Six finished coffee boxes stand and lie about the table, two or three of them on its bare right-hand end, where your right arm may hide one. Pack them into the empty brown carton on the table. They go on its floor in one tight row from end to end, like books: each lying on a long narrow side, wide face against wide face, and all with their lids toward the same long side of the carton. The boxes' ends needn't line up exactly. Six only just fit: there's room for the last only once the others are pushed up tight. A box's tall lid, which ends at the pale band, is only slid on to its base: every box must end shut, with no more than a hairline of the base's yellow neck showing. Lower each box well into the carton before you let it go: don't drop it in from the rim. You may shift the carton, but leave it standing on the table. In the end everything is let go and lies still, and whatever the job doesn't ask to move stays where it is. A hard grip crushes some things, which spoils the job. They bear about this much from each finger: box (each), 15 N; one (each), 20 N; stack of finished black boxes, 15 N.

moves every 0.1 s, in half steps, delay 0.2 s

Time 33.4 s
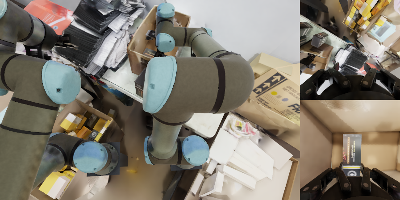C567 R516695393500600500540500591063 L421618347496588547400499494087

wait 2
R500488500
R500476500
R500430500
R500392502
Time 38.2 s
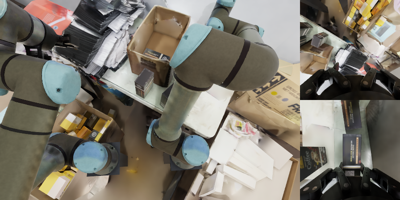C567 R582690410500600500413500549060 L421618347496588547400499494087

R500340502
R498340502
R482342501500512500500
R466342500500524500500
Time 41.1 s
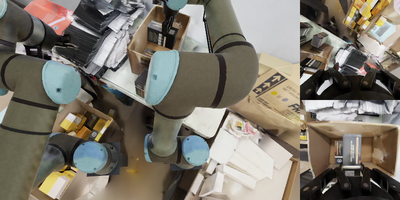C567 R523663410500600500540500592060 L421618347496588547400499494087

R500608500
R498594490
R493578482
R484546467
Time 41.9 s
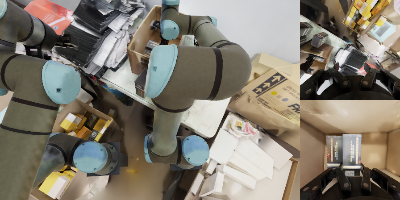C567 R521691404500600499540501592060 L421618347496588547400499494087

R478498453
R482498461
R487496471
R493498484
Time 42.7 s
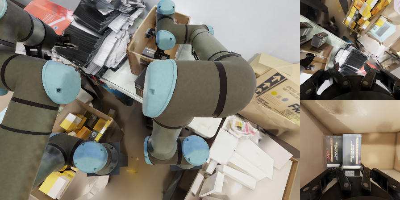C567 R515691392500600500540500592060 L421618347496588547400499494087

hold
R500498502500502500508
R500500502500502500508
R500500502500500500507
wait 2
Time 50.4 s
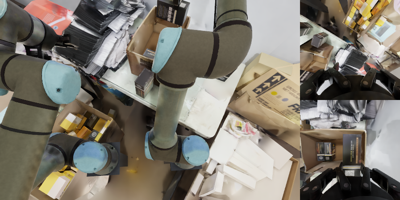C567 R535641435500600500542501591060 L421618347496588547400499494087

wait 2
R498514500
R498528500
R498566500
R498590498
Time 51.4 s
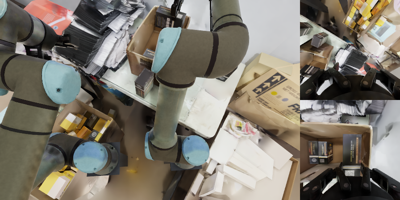C567 R535659436500600500541500591060 L421618347496588547400499494087

R500620500
R500618498
R500602498
R500588498
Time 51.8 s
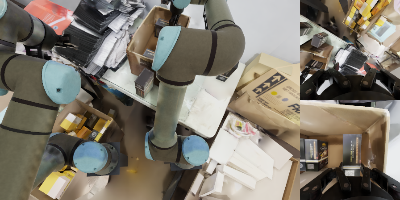C567 R535678436500600500541500591060 L421618347496588547400499494087

R500554500
R500530498
R500510500500498500508
R500506498500498500508
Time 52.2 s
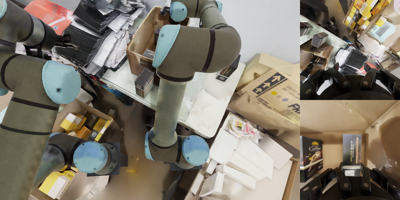C567 R534694436500600500541500591060 L421618347496588547400499494087

R500504500500498500508
hold
hold
hold
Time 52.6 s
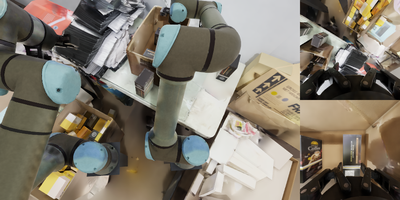C567 R534695435500600500540500592068 L421618347496588547400499494087

R500488500
R500474500
R500424500
R500380500
R510346496502496500500
R520344491502490500500
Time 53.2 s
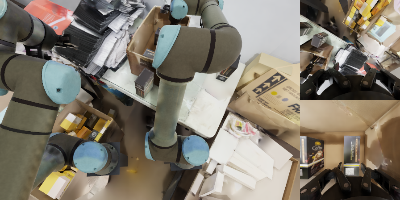C567 R534688435500600499540501592068 L421618347496588547400499494087

R559358473500472500520
R590374458500456500520
R623420440500438500520
R633452436502432500508
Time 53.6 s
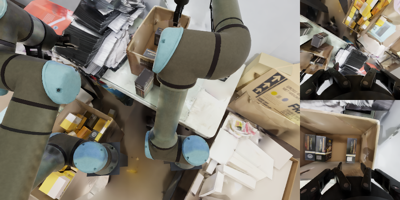C567 R540662432500600499530501596074 L421618347496588547400499494087

R641486430500428500500
R641492430502430500500
R641496430500430500500
R641496430500430500500
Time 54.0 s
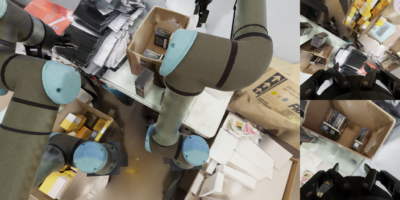C567 R564654421500600499487501599088 L421618347496588547400499494087

R641498432500428500500
R641500430502428500500
R639524432502430500500
R635550432500432500500
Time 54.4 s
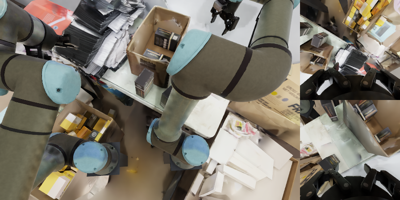C567 R590654408500600499444500583088 L421618347496588547400499494087

R623578438500438500500
R616588443500440500500
R578568460500460500500
R547540476500476500500
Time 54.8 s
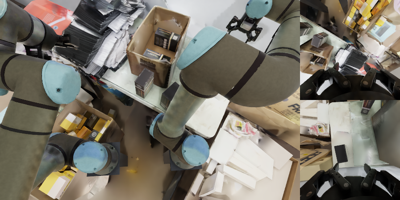C567 R614663397500600500415500553088 L421618347496588547400499494087

R516512491500494500500
R508506496
hold
hold
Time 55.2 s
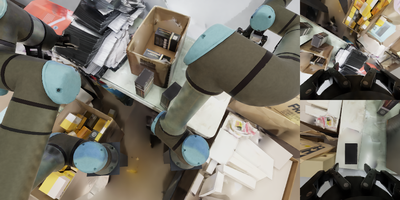C567 R622671393500600500408500539088 L421618347496588547400499494087

hold
R500510500
R500520502
R500550502
R500572500
R498580500
R498572500
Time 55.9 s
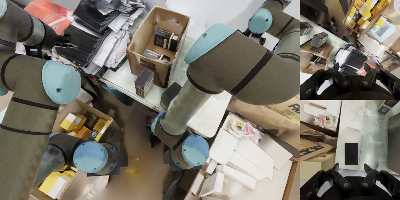C567 R622676393500600500408500540088 L421618347496588547400499494087

R498546500
R498528498
R498510500500498500472
R498508500500498500472
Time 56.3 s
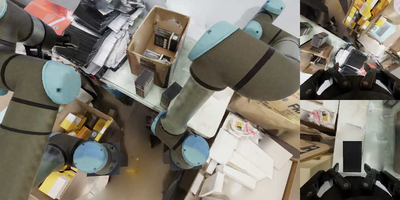C567 R622687393500600500408500540088 L421618347496588547400499494087

R498502500500498500472
R498502500500500500487
hold
hold
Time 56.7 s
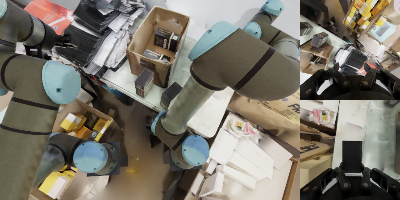C567 R622688393500600500408500539060 L421618347496588547400499494087

R496498496504500500500
R494494492506500498500
R487482473522500491500
R484472457535500484500
R475468435551500478500
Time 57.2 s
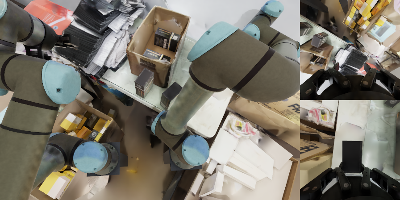C567 R621688392501600503408500539060 L421618347496588547400499494087

R473470427557500475500
R468480419561500473500
R468486419559500475500
R466502417545500480500
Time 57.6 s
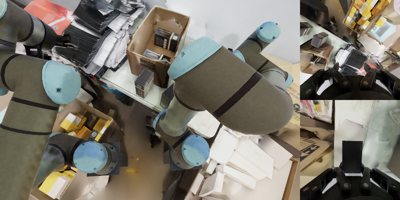C567 R617683381514593533408500539060 L421618347496588547400499494087

R464510416531500487500
R464528416500500500500
R464536416478502511500
R468550417455502518500
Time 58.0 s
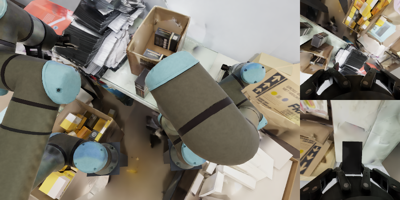C567 R610684366524579556408500539060 L421618347496588547400499494087

R470554419449500520500
R473560429443498523500
R473564437443500525500
R480558453449500520500
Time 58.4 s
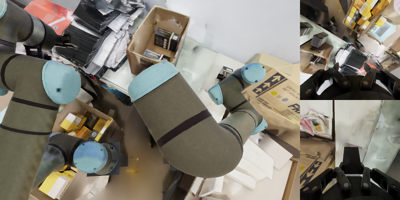C567 R604693350514593533408500539060 L421618347496588547400499494087

R484548465459500518500
R493526482476500511500
R498512490486502507500
R500502498496500500528
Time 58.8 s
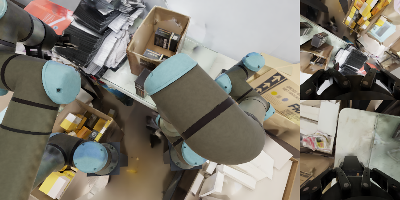C567 R600703342501600504408500539060 L421618347496588547400499494087

R500502500498500500528
R502500502500500500528
R500500500500500500515
hold
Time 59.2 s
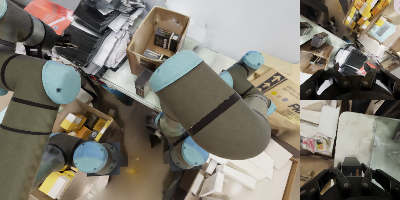C567 R600704341500600500408500539079 L421618347496588547400499494087

hold
hold
hold
R504492506
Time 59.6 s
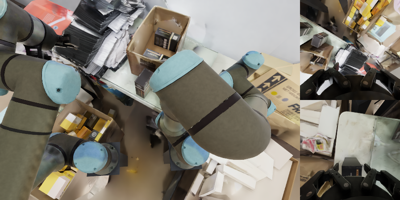C567 R600704341500600500408500539088 L421618347496588547400499494087

R507486512
R518478535
R524478553
R531484573500502500500
R533494577
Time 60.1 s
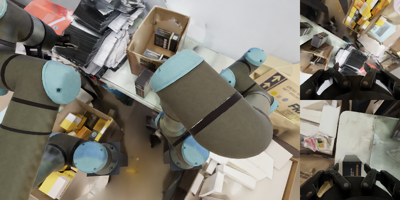C567 R602702345500600500408500539088 L421618347496588547400499494087

R531500575
R529502565500502500500
R518500541
R511500524
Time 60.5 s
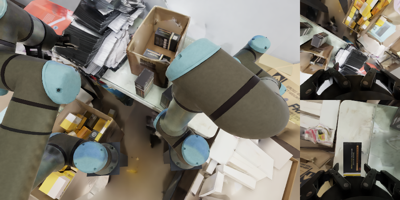C567 R608700358500600500408500540088 L421618347496588547400499494087

R502500508500500502472
R500502504500500502472
R500502500500500500472
R502502500500500500488
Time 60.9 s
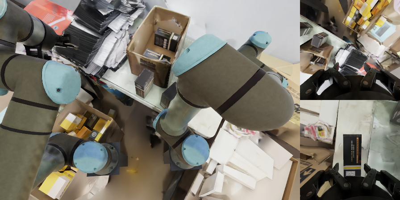C567 R610700362500600500409500541080 L421618347496588547400499494087

hold
hold
hold
R500488498
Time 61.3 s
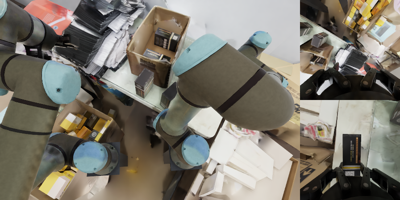C567 R610700363500600500409500541060 L421618347496588547400499494087

R500476498
R492430506500506498500
R485396515500510498500
R455370534500524498500
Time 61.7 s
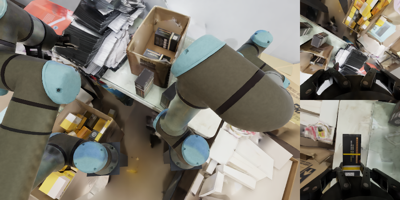C567 R609697362499600500409499541060 L421618347496588547400499494087

R434374547500536500500
R413378560500546500500
R411384562500548500500
R407386564502550498500
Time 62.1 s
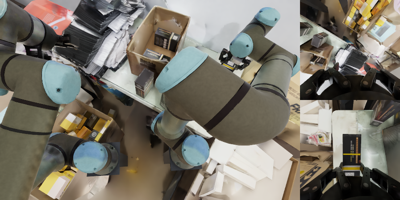C567 R601676368499600499417500556060 L421618347496588547400499494087

R409386564502550498500
R407386562502550498500
R409386562500550500500
R405392564500552500500
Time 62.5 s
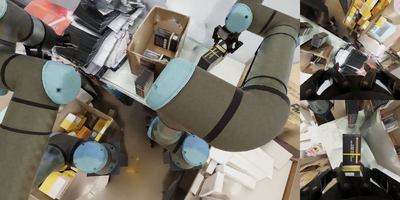C567 R584655380500600500439500579060 L421618347496588547400499494087

R405392566500552500500
R393418573500556500500
R385440579500560500500
R378474584500564500500
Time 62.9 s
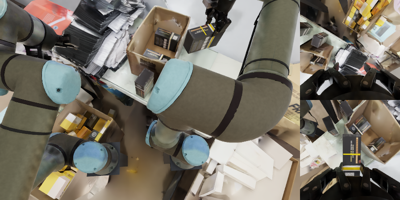C567 R567635392500600500468500595060 L421618347496588547400499494087

R378490584500566500500
R378506582500566500500
R380512582500566500500
R403540566500552500500
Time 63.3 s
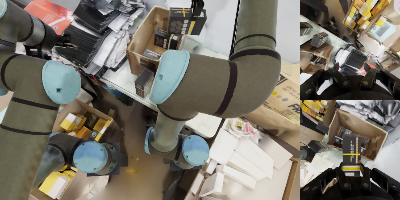C567 R545630407500600500508500600060 L421618347496588547400499494087

R424566551500540500500
R461562526500520500500
R480540511500508500500
R498514502
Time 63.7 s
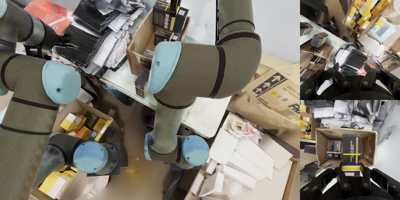C567 R529638418500600500539500592060 L421618347496588547400499494087

R498506500
hold
hold
hold
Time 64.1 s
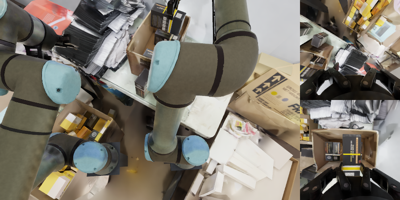C567 R528641419500600499540501591060 L421618347496588547400499494087

hold
R498512500
R498526500502502500500
R498562500
R498590500
R500612500
R500616500
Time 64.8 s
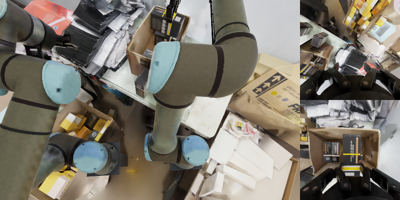C567 R527649419500600500541500591060 L421618347496588547400499494087

R500618500
R500618500
R500616500
R500612500
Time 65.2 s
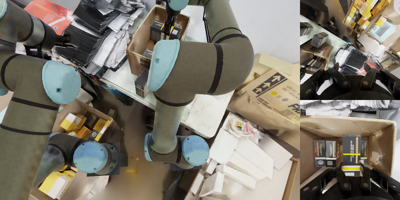C567 R527669419500600501541499591060 L421618347496588547400499494087

R507588514
R513568525
R520536543
R524518549
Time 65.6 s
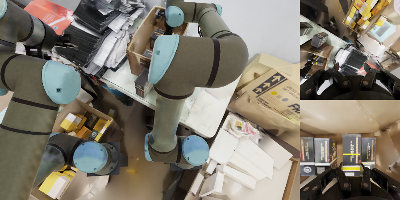C567 R527688420500600500541500591060 L421618347496588547400499494087

R526502555
R526502551
R522500545
R518502535
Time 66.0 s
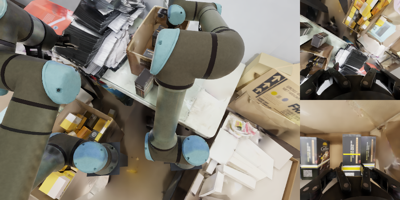C567 R531691429500600501541500591060 L421618347496588547400499494087

R511502520
R509502512
R504502502
R502502500
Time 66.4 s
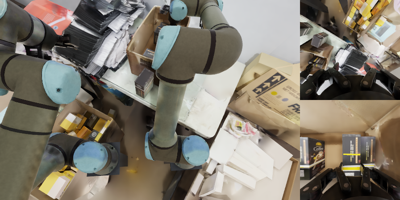C567 R534691434500600500541500591060 L421618347496588547400499494087

R502500498
hold
R502498500500500500508
R502498500500500500508
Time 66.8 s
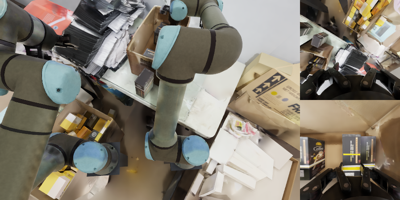C567 R534691434500600500541500591060 L421618347496588547400499494087

R502498500500500500508
hold
hold
hold
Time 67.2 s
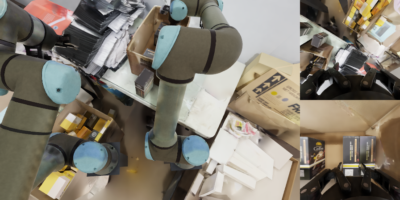C567 R534691434500600500541500591068 L421618347496588547400499494087

hold
R500488500
R500474498
R497432476500512500500
R496398454500524500500
R492374422500542500520
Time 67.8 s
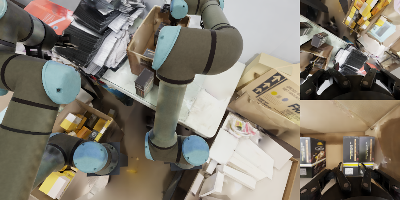C567 R534688434500600500542500591068 L421618347496588547400499494087

R492382402500550500520
R489388384500558500520
R489392382500560500508
R486416370498568500500
